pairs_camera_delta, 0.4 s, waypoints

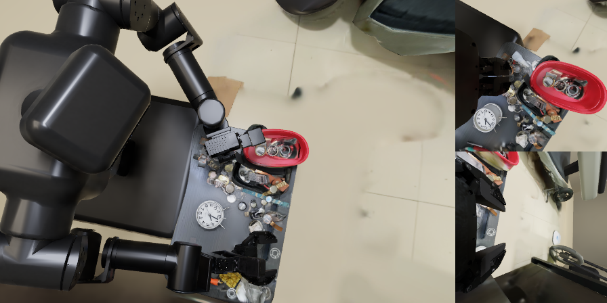R 163 332 1062, 82 10 57, -3 99 -13, 82. L -9 10 1171, 2 12 99, 32 94 -12, 3. Camera 1277, -1 -14 -99

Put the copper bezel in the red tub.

L: position x=+138 y=-16 z=-4 rotation rx=+1.1 ry=+7.4 rz=+9.9 grip=-3
